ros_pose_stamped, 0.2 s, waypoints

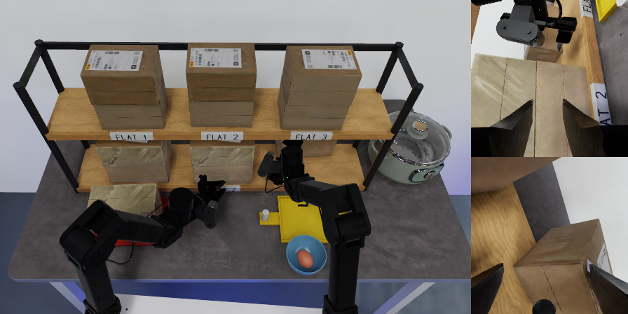R 542 -181 96, 90 10 -43, 44 -32 84, 89. L 371 13 133, 74 -64 -21, -29 -1 -96, 30. Camera -246 -16 1084, 61 -1 -79, 2 -100 2
right_pose: {position: {x: 0.5417, y: -0.1812, z: 0.0963}, orientation: {x: 0.673, y: 0.513, z: 0.456, w: 0.275}}
right_gripper: {position: 0.0887}
left_pose: {position: {x: 0.3707, y: 0.0126, z: 0.1332}, orientation: {x: -0.393, y: 0.673, z: -0.594, w: 0.201}}
left_gripper: {position: 0.0300}

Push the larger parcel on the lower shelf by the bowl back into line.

right_pose: {position: {x: 0.5511, y: -0.1782, z: 0.0929}, orientation: {x: 0.672, y: 0.510, z: 0.466, w: 0.267}}
right_gripper: {position: 0.0877}
left_pose: {position: {x: 0.3705, y: 0.0124, z: 0.1332}, orientation: {x: -0.392, y: 0.673, z: -0.594, w: 0.201}}
left_gripper: {position: 0.0301}
